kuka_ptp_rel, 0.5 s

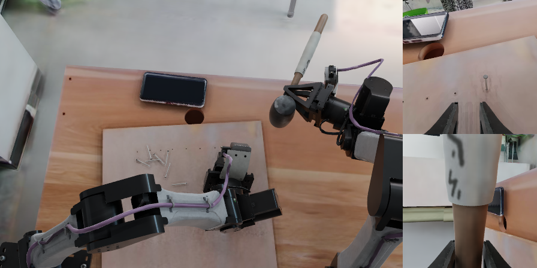R joints -5 113 47 38 -68 60, 411 -190 133, 41 89 -18, -2 -19 -98, 22. L joints -72 131 79 -22 -59 -59, 272 -59 44, 86 13 -50, 4 -98 -19, 18. Camera -41 -34 1064, 34 3 -94, 9 -100 0

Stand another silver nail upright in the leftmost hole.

R: PTP_REL {A1 0.14, A2 0.19, A3 0.14, A4 0.15, A5 -0.34, A6 0.31}
R: GRIP(0.0)
L: PTP_REL {A1 4.23, A2 -5.89, A3 4.85, A4 -26.11, A5 23.61, A6 33.40}
L: GRIP(12.7)
